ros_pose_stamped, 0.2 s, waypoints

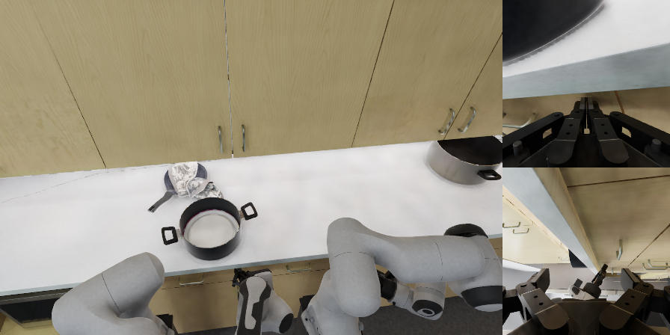R 175 -469 -57, 50 86 15, 2 16 -99, 85. L 250 -18 -70, 81 41 -42, 25 -89 -38, 1. Camera -373 10 1149, 70 -9 -71, -13 -99 0
right_pose: {position: {x: 0.1754, y: -0.4688, z: -0.0572}, orientation: {x: -0.624, y: 0.190, z: -0.173, w: 0.738}}
right_gripper: {position: 0.0848}
left_pose: {position: {x: 0.2505, y: -0.0178, z: -0.0699}, orientation: {x: -0.841, y: -0.016, z: -0.488, w: 0.232}}
left_gripper: {position: 0.0012}

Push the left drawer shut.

right_pose: {position: {x: 0.1755, y: -0.4689, z: -0.0573}, orientation: {x: -0.624, y: 0.190, z: -0.173, w: 0.738}}
right_gripper: {position: 0.0850}
left_pose: {position: {x: 0.2480, y: -0.0191, z: -0.0715}, orientation: {x: -0.842, y: -0.017, z: -0.487, w: 0.233}}
left_gripper: {position: 0.0000}
